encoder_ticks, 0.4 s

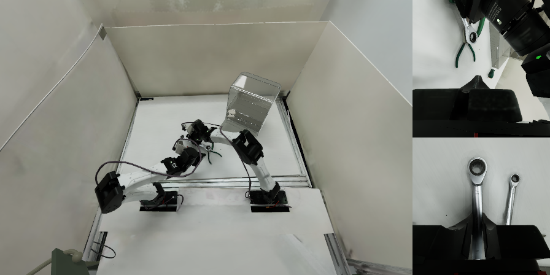R joints 47 131 95 -11 -10 -11, 361 128 18, 31 61 -73, 89 -46 0, 17. L joints -56 62 32 -12 -23 -98, 210 58 127, 72 -34 -60, 44 -44 78, 0. Camera -182 20 954, 52 2 -85, 0 -100 -2
2588,3540,3125,1918,1930,1923,17,1407,2748,2411,1914,1783,935,0

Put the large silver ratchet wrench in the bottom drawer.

2587,3498,3300,1668,1936,1923,0,1407,2748,2411,1914,1783,935,0
